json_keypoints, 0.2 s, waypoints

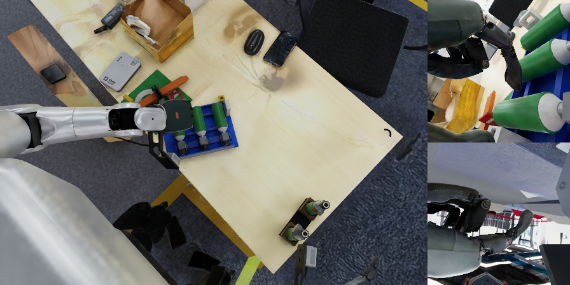R 323 -330 174, 55 -15 -82, 81 -14 57, 97, tips 24 51 126, -1 198 134, -23 94 76, -48 99 82, -69 120 74. L 333 251 68, 8 37 -93, -80 57 16, 46, tips 20 -61 78, 10 -148 142, -18 -102 65, -33 -120 76, -54 -128 64. Camera 180 -41 901, 23 20 -95, 66 -75 0
{"right": {"points": [257.1, -312.0, 272.0, 275.9, -321.8, 140.2, 370.6, -338.2, 206.9], "thumb": [23.6, 51.0, 126.3], "index": [-0.6, 198.4, 133.8], "middle": [-22.6, 94.1, 76.0], "ring": [-47.5, 98.8, 82.4], "little": [-69.0, 120.5, 74.2]}, "left": {"points": [324.0, 206.7, 179.2, 306.9, 270.1, 73.5, 360.0, 232.1, 62.8], "thumb": [19.7, -61.5, 78.0], "index": [10.4, -148.3, 141.5], "middle": [-17.9, -101.5, 65.4], "ring": [-32.9, -120.0, 75.8], "little": [-54.1, -128.1, 63.9]}}

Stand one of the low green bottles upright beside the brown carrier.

{"left": {"points": [331.3, 201.5, 163.7, 312.6, 266.9, 58.2, 372.4, 225.0, 47.4], "thumb": [19.7, -61.6, 78.2], "index": [10.3, -147.8, 141.4]}}
